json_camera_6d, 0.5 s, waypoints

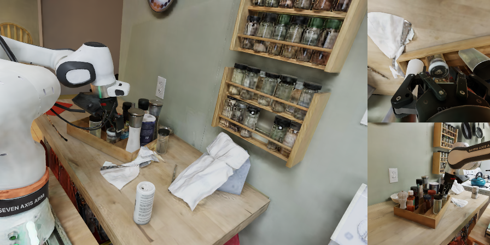R -282 37 929, 1 84 54, -74 -36 57, 68. Camera 520, 18 -91 -37
{"arm": {"position": [-0.282, 0.037, 0.929], "rotation": [-0.675, 0.402, -0.618, -0.738, -0.361, 0.570], "gripper": 0.068}}

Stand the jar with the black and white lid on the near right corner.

{"arm": {"position": [-0.283, 0.037, 0.933], "rotation": [-0.656, 0.410, -0.633, -0.755, -0.369, 0.542], "gripper": 0.068}}
